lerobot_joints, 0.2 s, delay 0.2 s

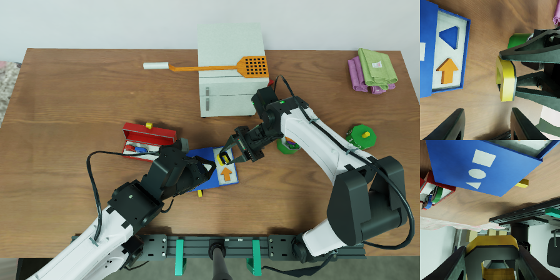R joints 20 104 72 -62 -49 77, 253 -27 142, -29 69 -66, -88 -46 -10, 35. L joints -40 57 33 -18 14 -70, 212 32 169, 42 -64 -64, 23 -61 76, 35. Camera 67 33 794, 34 -1 -94, 0 -100 1
{"right_j1.pos": 20.2, "right_j2.pos": 103.8, "right_j3.pos": 72.3, "right_j4.pos": -61.8, "right_j5.pos": -48.6, "right_j6.pos": 77.3, "right_grip.pos": 39, "left_j1.pos": -39.7, "left_j2.pos": 56.9, "left_j3.pos": 33.2, "left_j4.pos": -17.5, "left_j5.pos": 13.7, "left_j6.pos": -70.1, "left_grip.pos": 39}

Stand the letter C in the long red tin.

{"right_j1.pos": 20.2, "right_j2.pos": 103.5, "right_j3.pos": 72.2, "right_j4.pos": -61.7, "right_j5.pos": -48.5, "right_j6.pos": 77.2, "right_grip.pos": 32, "left_j1.pos": -44.3, "left_j2.pos": 66.7, "left_j3.pos": 44.5, "left_j4.pos": -24.8, "left_j5.pos": 6.8, "left_j6.pos": -71.3, "left_grip.pos": 40}
